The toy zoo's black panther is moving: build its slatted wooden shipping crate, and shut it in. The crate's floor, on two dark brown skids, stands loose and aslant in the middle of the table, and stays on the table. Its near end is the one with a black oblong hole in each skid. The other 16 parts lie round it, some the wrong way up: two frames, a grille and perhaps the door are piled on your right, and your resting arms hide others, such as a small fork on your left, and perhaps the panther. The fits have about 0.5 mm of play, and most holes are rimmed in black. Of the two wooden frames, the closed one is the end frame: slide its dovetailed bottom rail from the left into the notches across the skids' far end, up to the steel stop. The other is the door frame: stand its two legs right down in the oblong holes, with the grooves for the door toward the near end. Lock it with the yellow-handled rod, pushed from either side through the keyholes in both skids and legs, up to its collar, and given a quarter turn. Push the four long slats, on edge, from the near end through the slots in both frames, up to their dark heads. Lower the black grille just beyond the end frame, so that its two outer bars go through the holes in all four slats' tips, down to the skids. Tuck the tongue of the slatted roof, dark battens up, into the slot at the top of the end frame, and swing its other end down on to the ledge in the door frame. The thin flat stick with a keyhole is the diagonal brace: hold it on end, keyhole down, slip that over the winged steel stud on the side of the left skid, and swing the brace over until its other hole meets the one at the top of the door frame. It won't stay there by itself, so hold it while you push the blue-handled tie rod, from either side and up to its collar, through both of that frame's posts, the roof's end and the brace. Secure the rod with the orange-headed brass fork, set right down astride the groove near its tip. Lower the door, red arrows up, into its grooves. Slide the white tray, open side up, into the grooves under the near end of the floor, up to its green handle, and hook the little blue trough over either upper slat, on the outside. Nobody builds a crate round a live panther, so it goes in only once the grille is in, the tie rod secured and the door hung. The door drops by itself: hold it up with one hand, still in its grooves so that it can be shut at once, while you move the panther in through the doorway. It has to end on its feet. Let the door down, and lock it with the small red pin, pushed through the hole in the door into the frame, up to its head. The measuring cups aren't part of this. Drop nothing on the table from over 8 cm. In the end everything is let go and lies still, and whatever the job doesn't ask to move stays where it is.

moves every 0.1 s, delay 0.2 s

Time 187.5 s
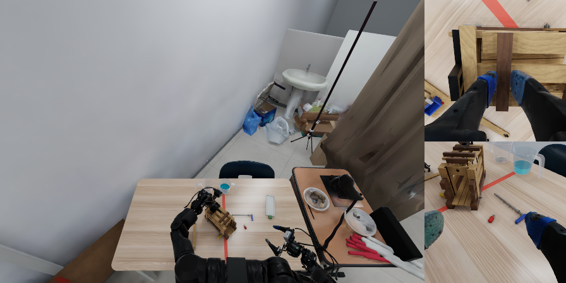C545 R580760335426523563565501576081e610712264 L507775372530595507570483431014e466718322

hold
hold
L499501500
L499501501501500501490
L499501501
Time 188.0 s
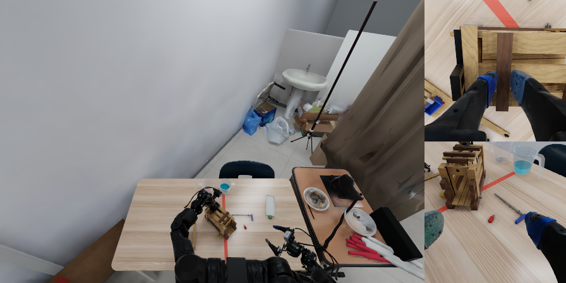C545 R580760335426523563565501576081e610712264 L507776372530595507570483431014e466718322

hold
hold
hold
L500501500500500501490
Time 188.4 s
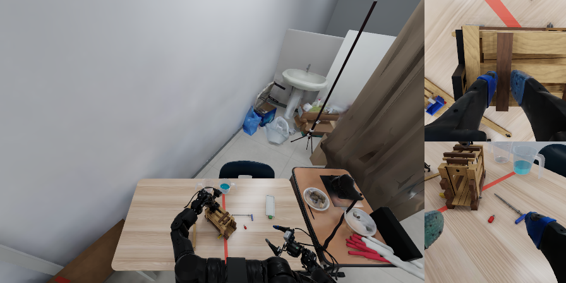C545 R580760335426523563565501576081e610712264 L506776372529595508570484430014e466717322

L500501500501500502490
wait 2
L500501500501500501490
hold
L500500500501500502490
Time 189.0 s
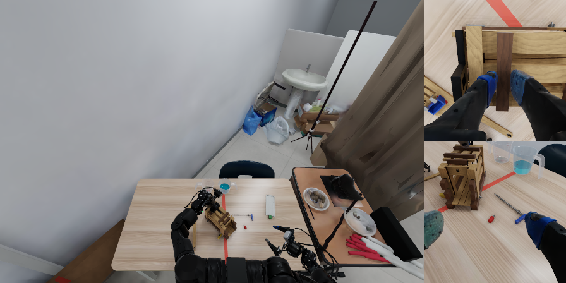C545 R580760335426523563565501576081e610712264 L506776372527596509570486430014e466717322

hold
hold
L500500500502500501490
hold
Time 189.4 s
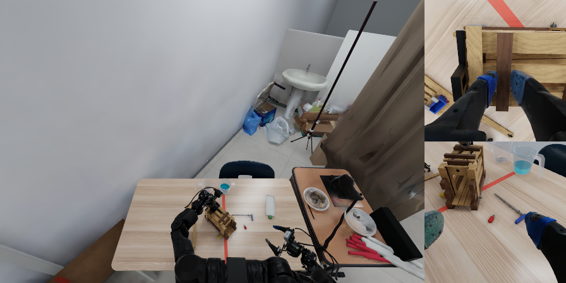C545 R580760335426523563565501576081e610712264 L506776373526596510570488430014e466718322

hold
hold
L500501500501500501490
L500501500502500502490
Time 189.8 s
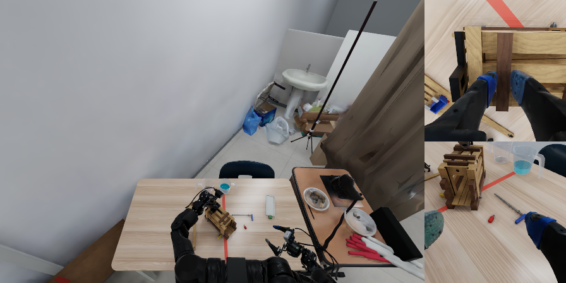C545 R580760335426523563565501576081e610712264 L507776372525596510570489429014e466718321

L501500500503500502490
L501500500503500502490
L501501500503500503490
L501501500502500503490
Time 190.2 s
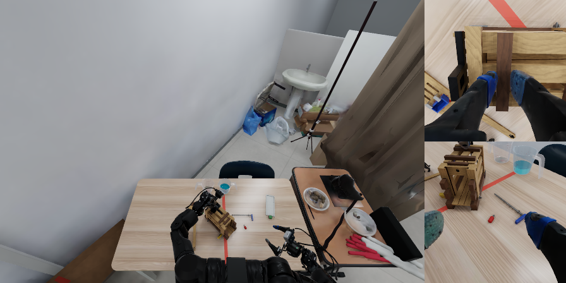C545 R580760335426523563565501576081e610712264 L507776372523596513570493429014e466718321

L501501500502500502490
L500501500503500503490e502507497
L501501500503500503490e502507496
L502501499502500502490
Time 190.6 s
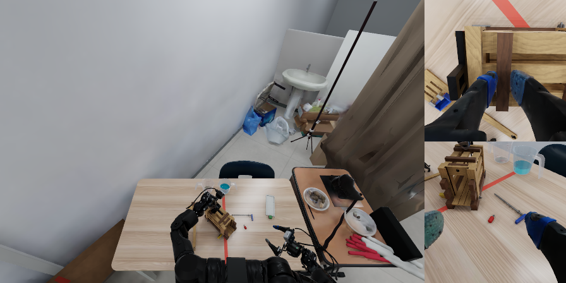C545 R580760335426523563565501576081e610712264 L506776373519597517570499429014e466718321

L502501499502500502490
L502501498
hold
hold
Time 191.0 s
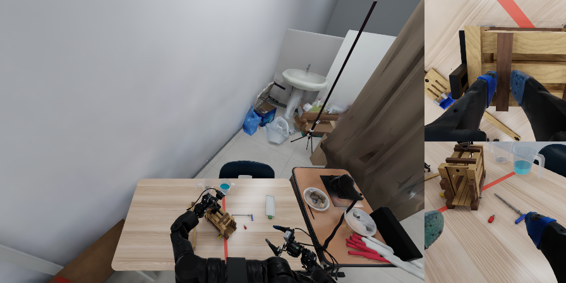C545 R580760335426523563565501576081e610712264 L506776373517597519571501430014e466720320

hold
hold
L501500499
L502500498
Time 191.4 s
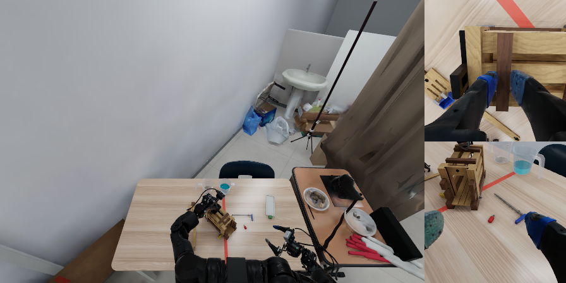C545 R580760335426523563565501576081e610712264 L506776373517597519571502430014e466720320

L502500498
hold
hold
hold
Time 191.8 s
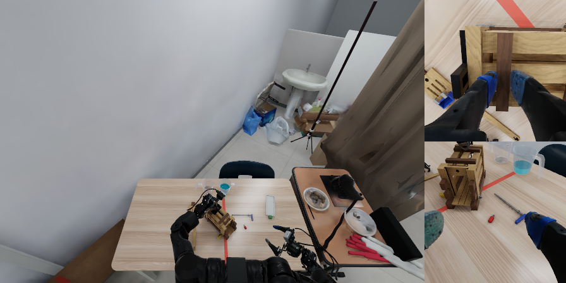C545 R580760335426523563565501576081e610712264 L507776372516597520571502430014e466720320

L502500498
L503500498
L502500498
L502500499
hold
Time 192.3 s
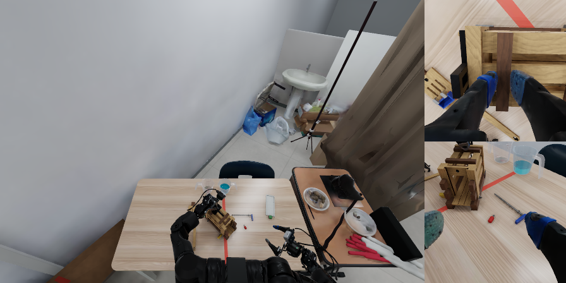C545 R580760335426523563565501576081e610712264 L507776372516597520571503430014e466720320

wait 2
L500500500500500500514
L500500500500500500507
hold
L498500500
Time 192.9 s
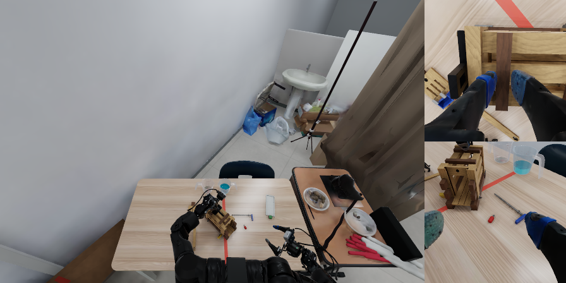C545 R580760335426523563565501576081e610712264 L508776372516597520571503429022e466720320

L496484498
L494467495
L495456496
L496452500
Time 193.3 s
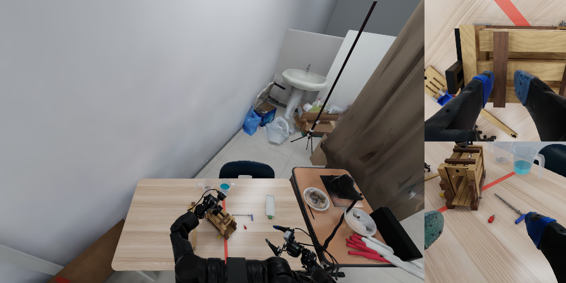C545 R580760335426523563565501576081e610712264 L507772369516597517570501429021e464719320

L496470502
L498487504
L497498502
L497499501
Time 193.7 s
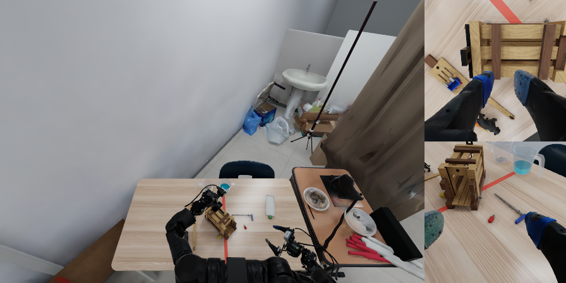C545 R580760335426523563565501576081e610712264 L507760369517597520570502428021e461715321

L497499501
L497499502
L498499501
hold
hold
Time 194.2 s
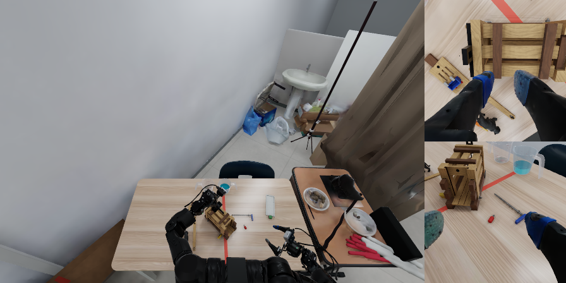C545 R580760335426523563565501576081e610712264 L506760369517597520570502429021e461715321

hold
hold
R497509507498506499460 L495491497503501497540
R494518515496513498460 L489482493505501494540
R488526522494520498460 L477487486512502485540
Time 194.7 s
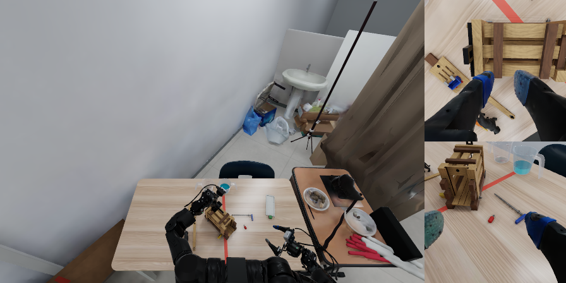C545 R581762336429525565568500574067e609713264 L505758369518596521570502429034e457715317

R486531528493524497479e484525497 L470498480519504478526e441499440
R484533531493527497491e478532500 L460508473520505477513e443490426
R482536530491527497500 L461508472520506476500
R481536530491527498500 L460509472519506475500
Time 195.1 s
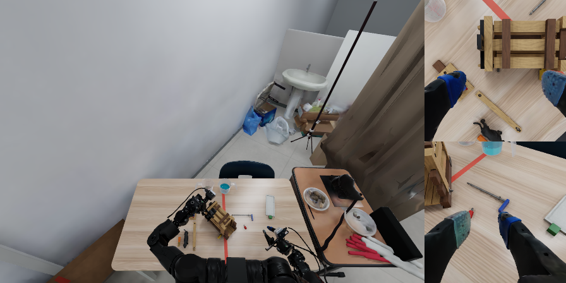C545 R578775347457537582589500546027e602723263 L494755364544579542568501427079e441712301

R483535532492527498500 L459511473519505476500
R485535530493524497500 L459513474517503478500
R486536528493521497500 L461513474516503478500
R491528521496511499500 L468515478510503484500
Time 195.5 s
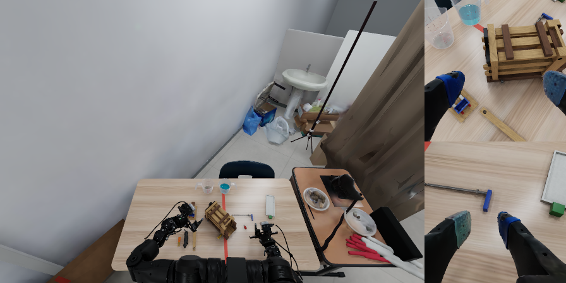C545 R572789360493548588600499509026e588736268 L480755356571541557562502422079e431706283

R494521516498503500500 L477513486506501489500
R501513507 L491507493503501493500
R499505502 L498506496
R496502499 L502503497
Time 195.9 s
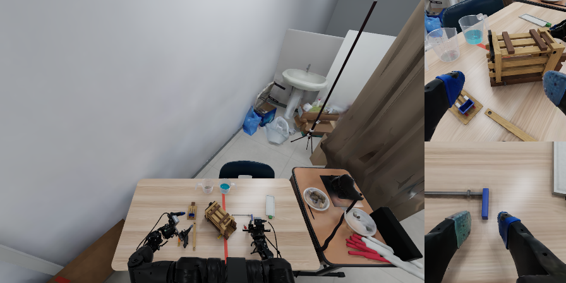C545 R571798366503551586600497498026e579742277 L469759351578521559560503420079e432709281

R497501499 L503502497
R497501500 L503502497
R497501500 L503502497
R497501499 L502502498
L501501498
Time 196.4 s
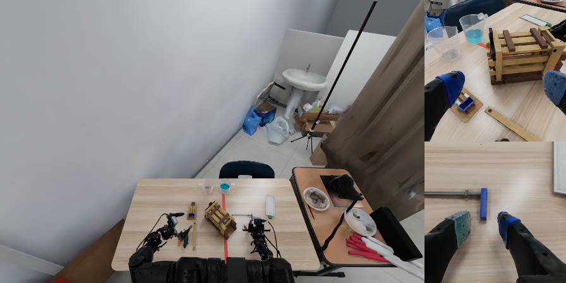C545 R570798366503551586600497499026e578742277 L469759350578521559560502420079e432709282

hold
hold
hold
hold
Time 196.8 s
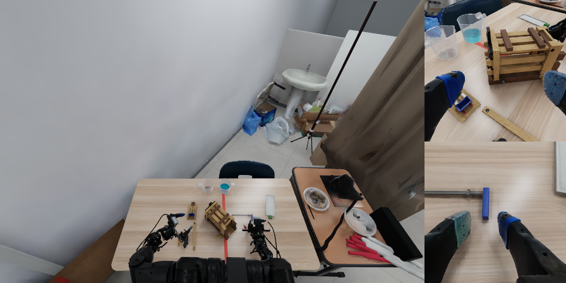C545 R570798366502551586600497499026e578742278 L470760350578521558560501420079e432710282

R500505504
R500508507
R500509508
R501507506
R501504503
R501503503
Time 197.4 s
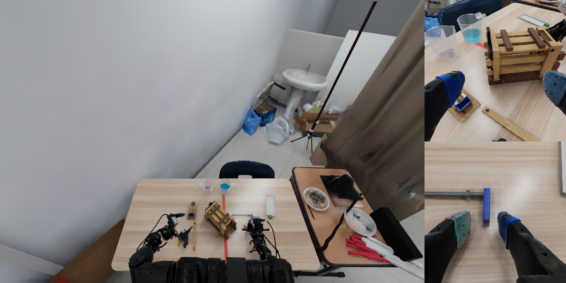C545 R570801369502551586600497499026e576742281 L470760350578521558560501420079e432710282

R500504505
R500506506
R501506506
R501504503500500500474
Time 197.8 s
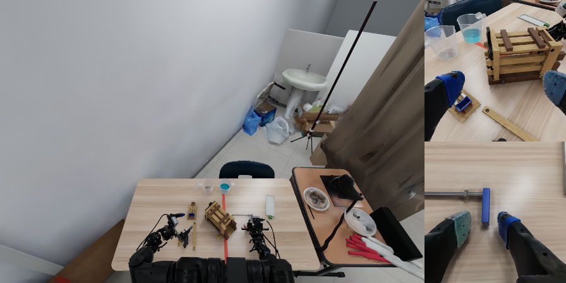C545 R570803370502551586600497499026e575742284 L470760350578521558560501420079e432710282

R501501502501500500474
R500500501501500500488
R500500500500500500493
R500500500499500500493
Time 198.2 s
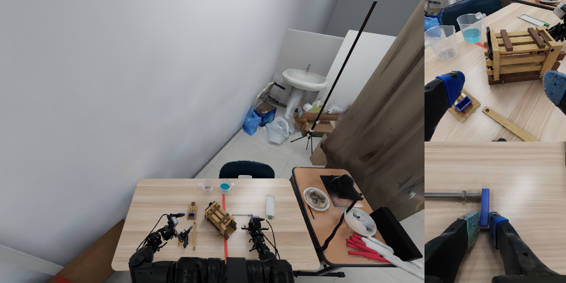C545 R570804371502550586600497499008e574742285 L470760350578521558560501420079e432710282

R501500500500500500493
hold
hold
hold
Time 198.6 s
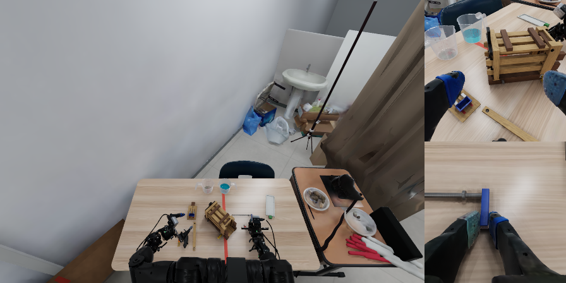C545 R570804371502551586600498499008e574742286 L470760350578521558560501420079e432709281

hold
L501506501493495503460
L502512502487491506460
L504517501480488510469
L504521502476485512488
L506521501474485512500
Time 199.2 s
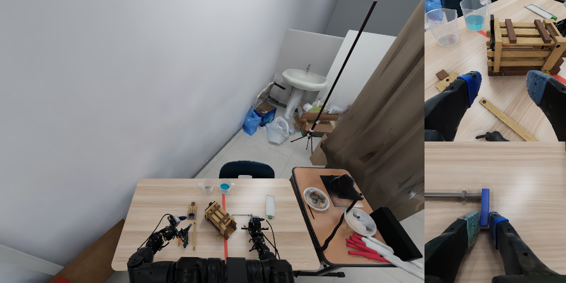C545 R570804371502551586600498499008e574742286 L470765351568538562570492429037e431707281

L507521503474484512500
L506518506475484512500
L508517507476484511500
L508517508476483511500
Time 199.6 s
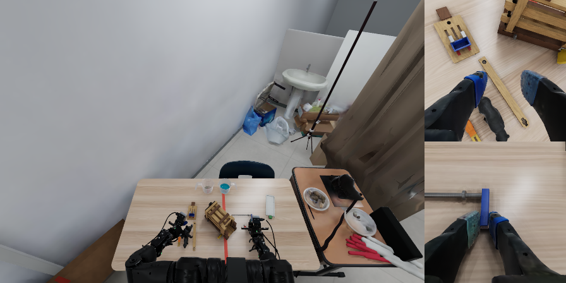C545 R570804371502551586600498499008e574742286 L470777349542574552587483454034e432707283

L508517508476483511500
L507518508477483510500
L505520507477484511500e530529533
L504522506478485511500e534525535
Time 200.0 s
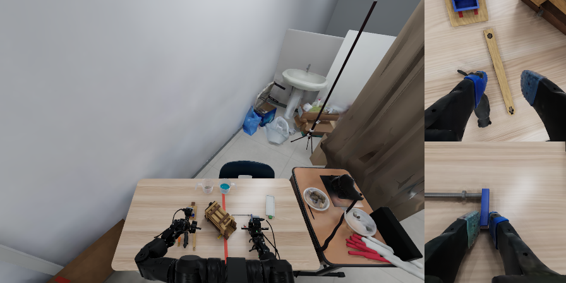C545 R570804371502551586600498499008e574742286 L473785350517594528598487483034e439717292

L505522507479484509500
L501522506486489507500
L500523504493494504500
L498514501497498502500
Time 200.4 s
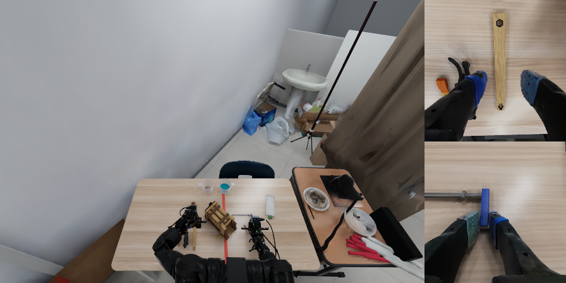C545 R570804371502551586600498499008e574742286 L475794351502600502600498503034e450725303

L497504503
L500498504
L500498504
L500498503
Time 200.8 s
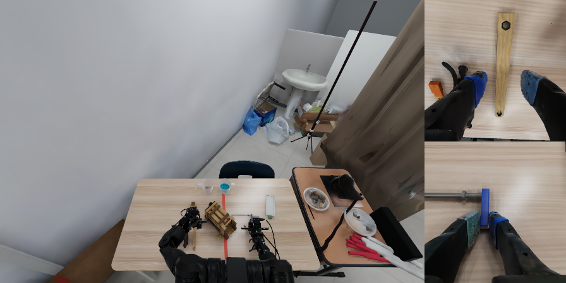C545 R570804371502551586600498499008e574742286 L474798350500600498600500506034e454727306

L501498503
L501498503
L500499502
hold
hold
